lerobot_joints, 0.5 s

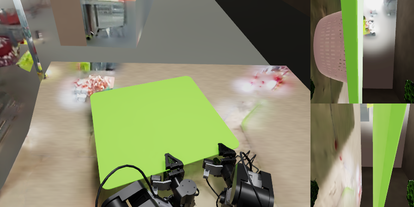R joints -24 117 39 73 -30 -90, 464 -341 115, 99 11 -8, 9 -2 100, 93. L joints -58 136 76 62 -78 -87, 401 -105 130, 95 32 -1, 1 -1 100, 94. Camera -156 -4 906, 77 -6 -64, -4 -100 4
{"right_j1.pos": -23.6, "right_j2.pos": 116.6, "right_j3.pos": 39.0, "right_j4.pos": 72.8, "right_j5.pos": -30.1, "right_j6.pos": -89.8, "right_grip.pos": 99, "left_j1.pos": -58.5, "left_j2.pos": 136.2, "left_j3.pos": 76.0, "left_j4.pos": 62.1, "left_j5.pos": -77.5, "left_j6.pos": -87.3, "left_grip.pos": 100}

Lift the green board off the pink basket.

{"right_j1.pos": -22.9, "right_j2.pos": 117.4, "right_j3.pos": 39.8, "right_j4.pos": 76.9, "right_j5.pos": -28.3, "right_j6.pos": -89.0, "right_grip.pos": 55, "left_j1.pos": -57.5, "left_j2.pos": 136.9, "left_j3.pos": 76.8, "left_j4.pos": 63.4, "left_j5.pos": -77.1, "left_j6.pos": -85.5, "left_grip.pos": 56}
